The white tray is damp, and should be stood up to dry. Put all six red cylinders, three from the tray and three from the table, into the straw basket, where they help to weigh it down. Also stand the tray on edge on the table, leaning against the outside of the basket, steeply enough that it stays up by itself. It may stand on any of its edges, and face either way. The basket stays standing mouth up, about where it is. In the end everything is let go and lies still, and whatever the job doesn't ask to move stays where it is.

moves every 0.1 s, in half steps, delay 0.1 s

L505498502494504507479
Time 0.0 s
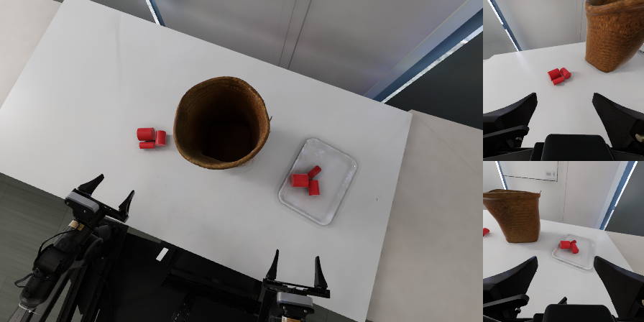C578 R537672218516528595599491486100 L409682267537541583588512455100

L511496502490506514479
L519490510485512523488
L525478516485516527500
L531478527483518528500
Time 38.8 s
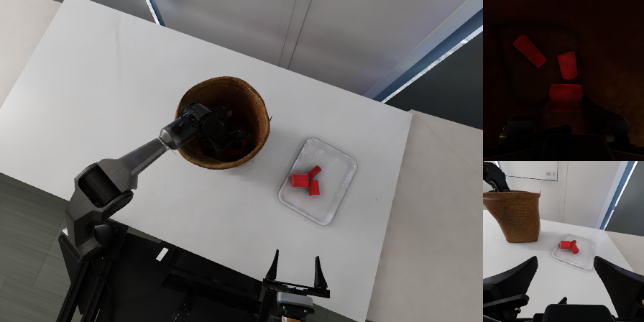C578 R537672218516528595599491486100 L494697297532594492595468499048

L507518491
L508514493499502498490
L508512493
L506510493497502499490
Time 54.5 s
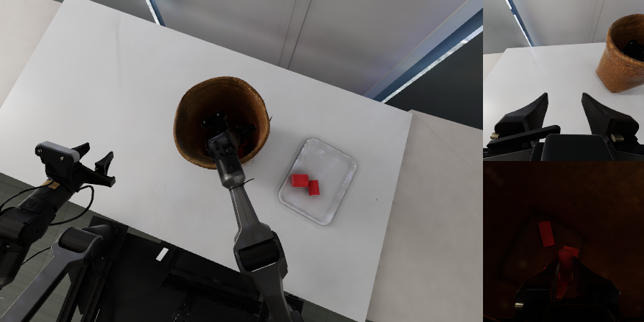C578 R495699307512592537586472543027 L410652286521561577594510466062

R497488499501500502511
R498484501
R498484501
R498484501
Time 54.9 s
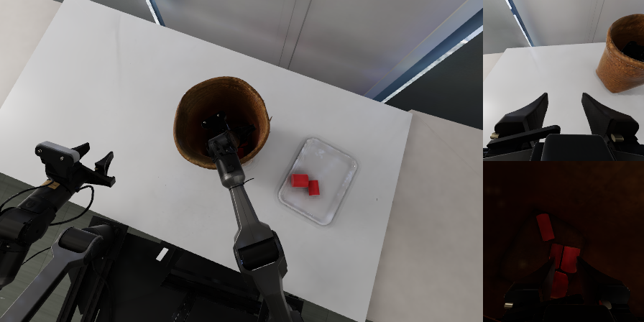C578 R495699307512592537586472543037 L410652286521561577594510466062

R498484501
R498484501
R498486501
R500490500
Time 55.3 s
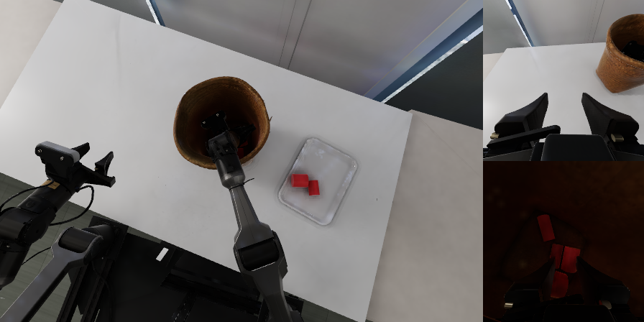C578 R495699307511592537586472543037 L410652286521561577594510466062

R502494499
hold
hold
hold
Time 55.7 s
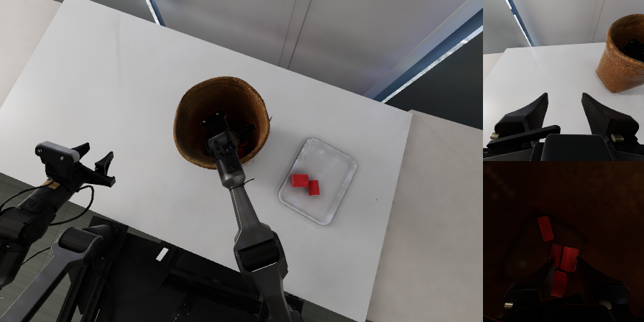C578 R495697307511592537586472543037 L410652286521561577594510466062

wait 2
R495478504503500501500
R491454505506502504500
R489426506510502505500
R486410503513502506500
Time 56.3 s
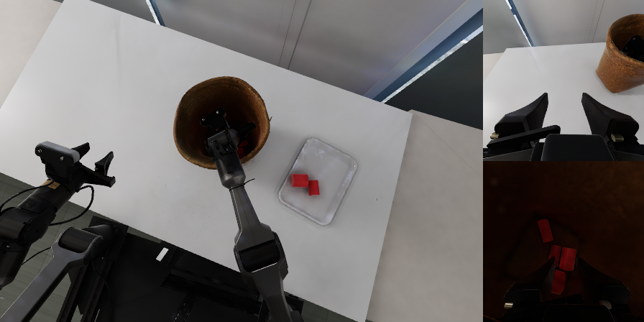C578 R495693308510592539586472542037 L410652286521561577594510466062

R490396497513502506500
R492386490514502508500
R504380477514504508500
R515376466514504510500
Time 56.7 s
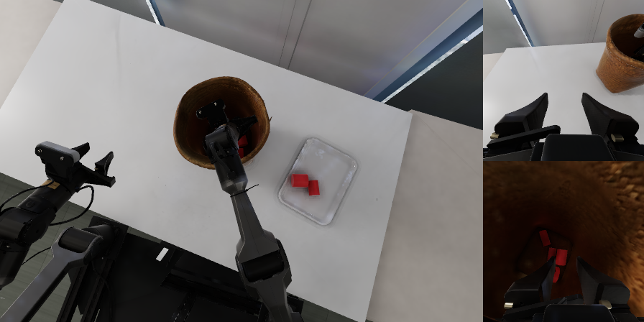C578 R494676308508588546588472538037 L410652286521561577594510466062

R531380458512506510500
R548388452509506512500
R567408445506508511528
R576420441504508509528
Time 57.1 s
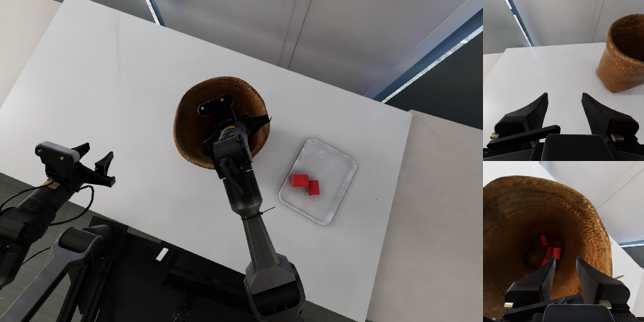C578 R499653302504584554591475533044 L410652286521561577594510466062

R578450445499508509515
R575474450497508508500
R572492453493508505500
R571514456489508504500
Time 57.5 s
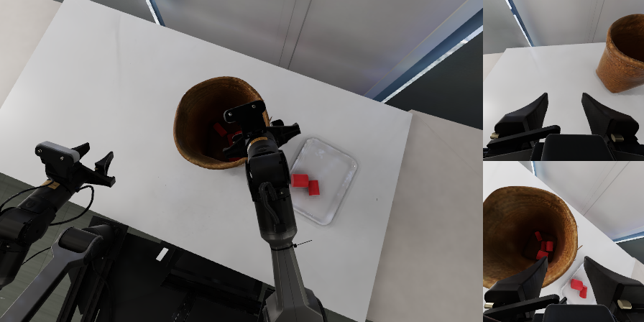C578 R513641293502583555594479527064 L410652286521561577594510466062

R570530459484508504500
R568542459482508504500
R563556463481508505500
R560564467478510504500
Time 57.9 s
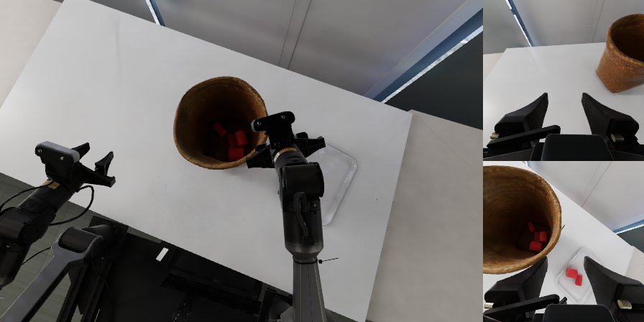C578 R525644287503587550596483523064 L410652286521561577594510466062

R558570467478510504500
R538554477484506502500
R536554478484506504500
R539560474484506504500
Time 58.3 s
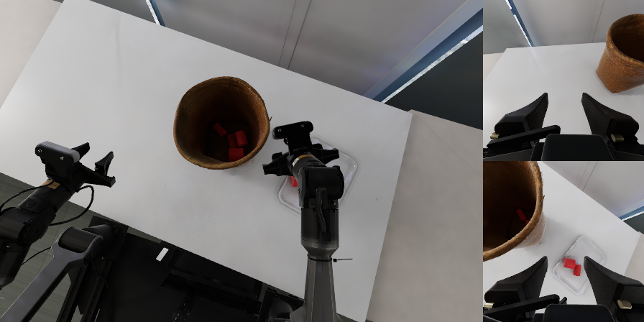C578 R534652282504591541597487520064 L410652286521561577594510466062

R549570471481508505500
R537556480486506503500
R536556482488504502500
R538568481486506503500
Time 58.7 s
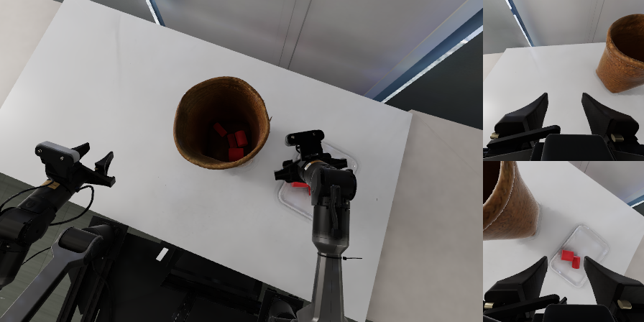C578 R541660277503595532598491516064 L410652286521561577594510466062

R547578478482506504500
R536564487486506503500
R535566485486506503500
R538570481486506503500
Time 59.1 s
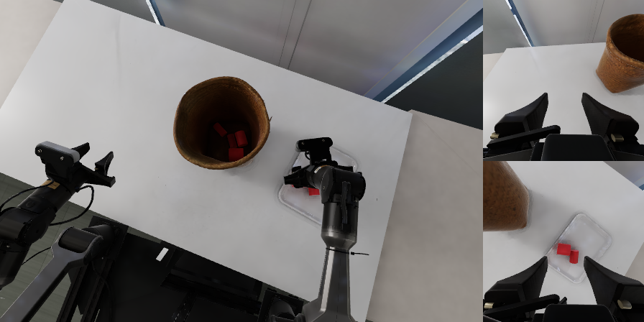C578 R548668273503597525599494514064 L410652286521561577594510466062

R545582477482508504500
R534566483486506503500
R532566482487506505500
R530566482489504504500
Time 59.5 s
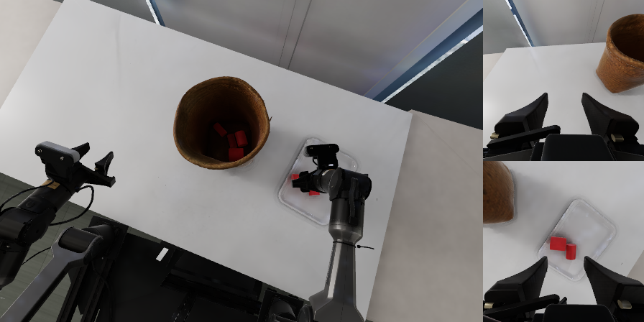C578 R554677269502599517599496510064 L410652286521561577594510466062

R529568480489506504500
R526564484488506502500
R515548490493504503500
R512542491493502503500
